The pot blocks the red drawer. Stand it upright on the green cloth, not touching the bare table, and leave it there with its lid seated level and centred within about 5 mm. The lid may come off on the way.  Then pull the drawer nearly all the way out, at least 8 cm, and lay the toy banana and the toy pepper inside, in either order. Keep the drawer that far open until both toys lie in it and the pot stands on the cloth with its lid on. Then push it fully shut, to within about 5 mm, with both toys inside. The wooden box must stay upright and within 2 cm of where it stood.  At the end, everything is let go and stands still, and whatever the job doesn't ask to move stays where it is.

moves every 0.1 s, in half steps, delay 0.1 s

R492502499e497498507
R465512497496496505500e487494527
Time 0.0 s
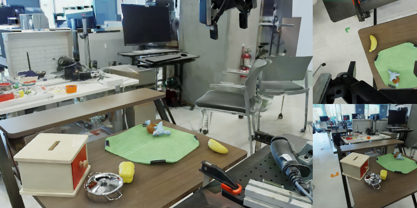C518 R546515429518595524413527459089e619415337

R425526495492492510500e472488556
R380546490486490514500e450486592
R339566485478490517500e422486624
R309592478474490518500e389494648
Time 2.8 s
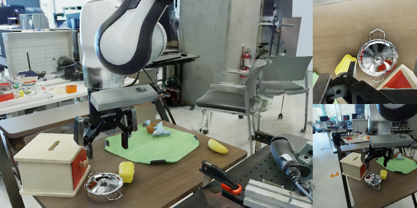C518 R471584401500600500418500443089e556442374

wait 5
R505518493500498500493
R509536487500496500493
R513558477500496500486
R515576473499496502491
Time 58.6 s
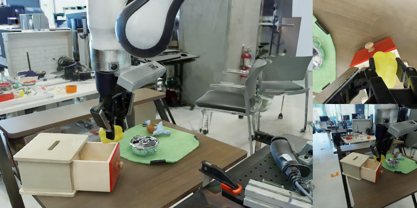C518 R474573412500600509456509411036e564437381

R473494532485450488490
R471498530485452490490
R470500527485456490490
R468506526486464492490
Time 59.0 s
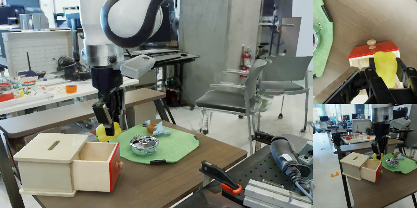C518 R472573415506600503481504402036e562441386

R468512528490472494490
R465528525493484497490
R464544522496492500490
R465550519
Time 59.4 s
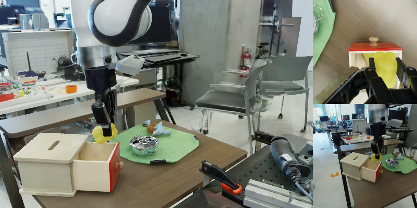C518 R469576417510600500493500400036e559446390

R468550517
R466546517
R466540517
R465538519505500504490
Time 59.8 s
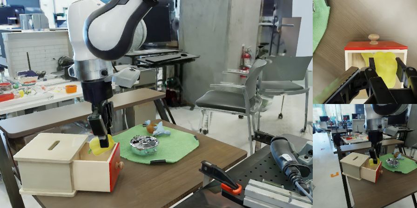C518 R466584416511599497493497400036e556453392

R466538521507500505490
R469538525507500505490
R470538527509500505490
R473538530509500505490
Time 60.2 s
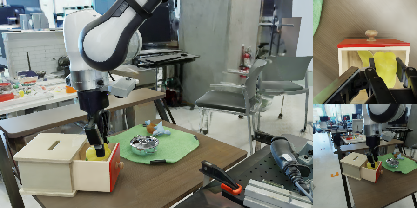C518 R464590415511599495493496400036e553458393

R473538530509500505490
R478530530509500505490
R480520531510500506490
R482512530510500506490
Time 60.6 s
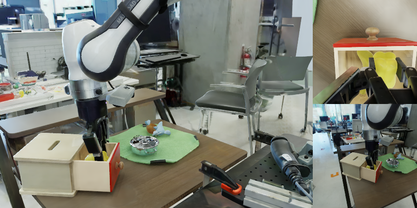C518 R463595415511599495493495400036e551461394

R485504528510500506490
R487502527511500504490
R490502526511500504490
R490502526510500506516
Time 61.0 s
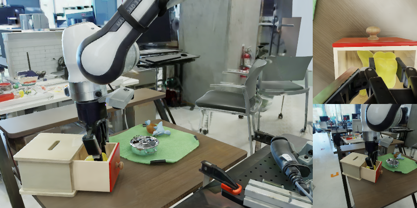C518 R463595415511599495493496400036e551462394

R490502526510500506516
R492486527509500505516
R494470526509500504509
R497450525509500504500
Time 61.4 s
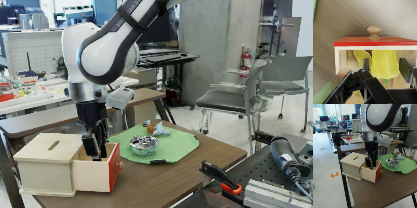C518 R462595416511599495493496400052e551462393

R501434524509500504500
R510422523509500510500
R521416519508500514500
R530424516507500516500
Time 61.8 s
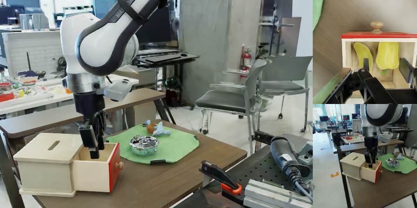C518 R461586418507600498494499400052e554456393

R534434513504502519500
R529454509503502514500
R523470507502502511500
R514480503501500509500
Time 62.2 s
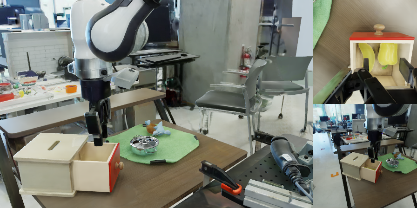C518 R464581419503600499494499400052e557451392

R508484501502500507500
R505486504502502507500
R504484506502502507500
R504484506502502505500
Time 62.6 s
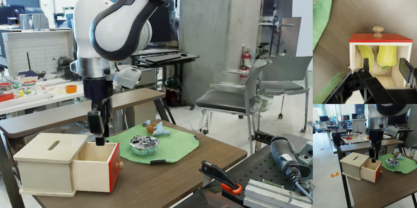C518 R464581419501600499494499400052e559449392

R504488506
R503494503
hold
hold
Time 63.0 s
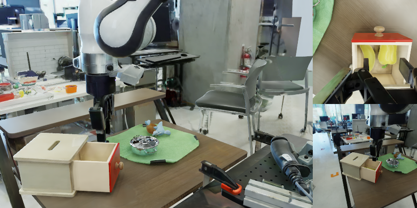C518 R465579419500600499493499400052e560448392

R497504501
R497504503
R497502503
R497502503
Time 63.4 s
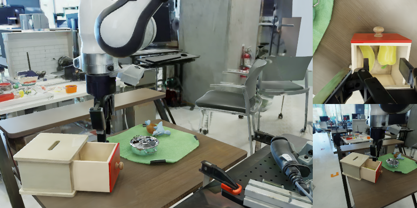C518 R465579419500600500493500400052e560447392

R497502501
R497502501
R497502501
R497502501
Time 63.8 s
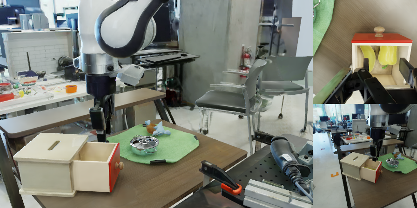C518 R465579419500600500493500400052e560447393

R511508500499500508500
R524514499501500515500
R550524498501500524500
R577526495501500530500
R588534493503498537500
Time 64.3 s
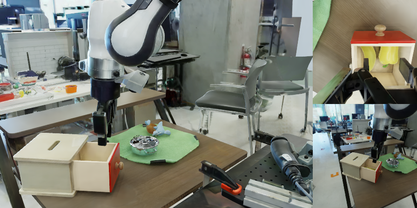C518 R467583419489599501492500400052e562447394

R593538493504498540500
R578552492504496540500
R562566496505496538500
R530568501504498534500
